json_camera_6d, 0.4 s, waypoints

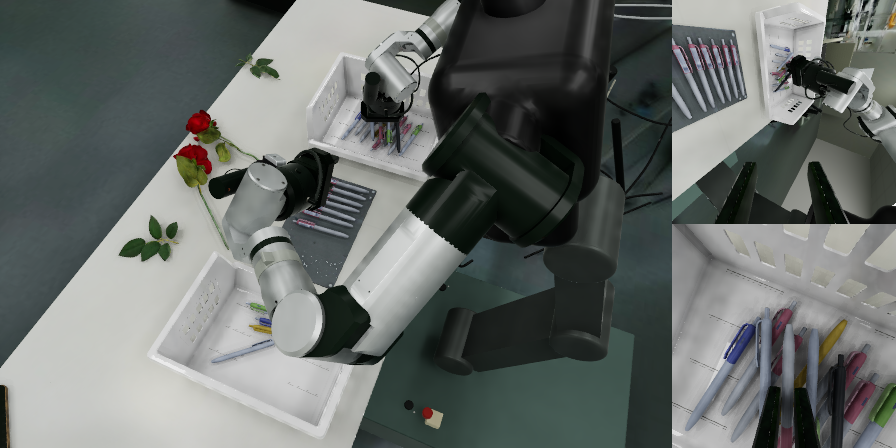R 124 -289 1346, 0 23 97, 100 0 0, 10. L -13 -100 962, 49 -30 82, 20 -88 -44, 45. Camera 1007, 0 -55 -84
{"right": {"position": [0.124, -0.289, 1.346], "rotation": [0.001, -0.973, 0.231, 1.000, 0.001, -0.001], "gripper": 0.010}, "left": {"position": [-0.013, -0.100, 0.962], "rotation": [-0.848, -0.381, 0.369, 0.202, -0.875, -0.439], "gripper": 0.045}}

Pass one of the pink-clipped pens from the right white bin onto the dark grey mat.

{"right": {"position": [0.124, -0.300, 1.333], "rotation": [0.002, -0.973, 0.232, 1.000, 0.002, -0.002], "gripper": 0.000}, "left": {"position": [-0.013, -0.100, 0.962], "rotation": [-0.847, -0.382, 0.370, 0.203, -0.875, -0.439], "gripper": 0.046}}
